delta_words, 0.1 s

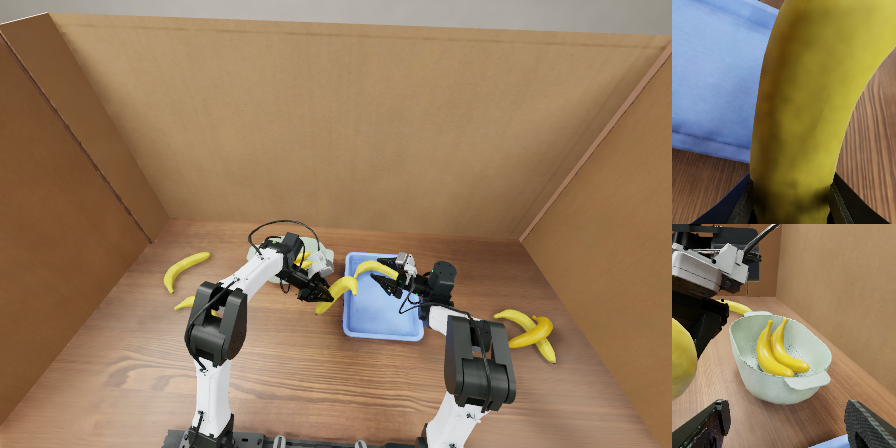R 136 681 467, -89 2 45, 45 -10 89, 58. L -6 746 414, 82 53 -22, 3 -42 -91, 32. Camera 901, 1 72 69, 100 -2 0

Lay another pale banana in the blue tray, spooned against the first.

R left 11 up 13 near 28 tipnear 9 ccw 3 tipleft 8 open 1 L right 11 up 32 away 15 tipnear 1 ccw 1 tipright 9 close 32
